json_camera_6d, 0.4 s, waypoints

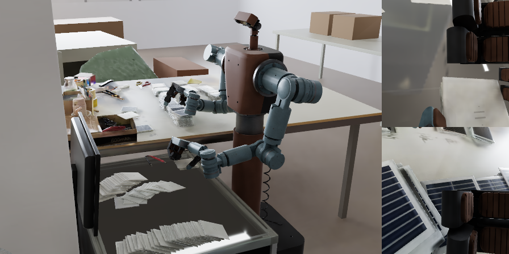R -116 -135 2356, -53 84 13, -16 5 -99, 145, tips -79 -43 124, -125 -204 91, -100 -217 86, -14 -81 62, 5 -92 52. L -38 169 1925, -24 96 12, -70 -26 67, 88, tips -69 65 112, -96 170 112, -71 178 111, -12 82 61, 8 92 53. Camera 838, 0 -94 -34
{"right": {"position": [-0.116, -0.135, 2.356], "rotation": [0.831, 0.545, -0.108, -0.159, 0.048, -0.986], "gripper": 0.145, "thumb": [-0.079, -0.043, 0.124], "index": [-0.125, -0.204, 0.091], "middle": [-0.100, -0.217, 0.086], "ring": [-0.014, -0.081, 0.062], "little": [0.005, -0.092, 0.052]}, "left": {"position": [-0.038, 0.169, 1.925], "rotation": [-0.673, -0.079, -0.735, -0.698, -0.260, 0.667], "gripper": 0.088, "thumb": [-0.069, 0.065, 0.112], "index": [-0.096, 0.170, 0.112], "middle": [-0.071, 0.178, 0.111], "ring": [-0.012, 0.082, 0.061], "little": [0.008, 0.092, 0.053]}}

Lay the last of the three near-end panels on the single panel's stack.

{"right": {"position": [-0.116, -0.135, 2.356], "rotation": [0.831, 0.546, -0.108, -0.159, 0.047, -0.986], "gripper": 0.144, "thumb": [-0.079, -0.043, 0.124], "index": [-0.125, -0.204, 0.091], "middle": [-0.101, -0.217, 0.086], "ring": [-0.014, -0.081, 0.062], "little": [0.005, -0.092, 0.053]}, "left": {"position": [-0.038, 0.167, 1.924], "rotation": [-0.673, -0.079, -0.735, -0.698, -0.259, 0.667], "gripper": 0.092, "thumb": [-0.074, 0.063, 0.114], "index": [-0.097, 0.171, 0.112], "middle": [-0.071, 0.179, 0.110], "ring": [-0.012, 0.083, 0.061], "little": [0.008, 0.092, 0.053]}}
